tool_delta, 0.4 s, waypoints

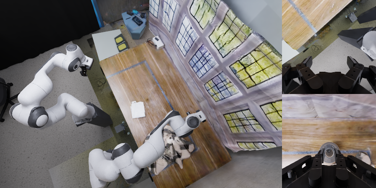R 405 1193 138, 31 94 16, 45 1 -89, 24. L -457 1173 550, -1 100 -4, -24 -4 -97, 85. Camera 1478, 0 96 28, 100 0 0

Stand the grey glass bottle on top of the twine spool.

R499500504500500499501 L500500500
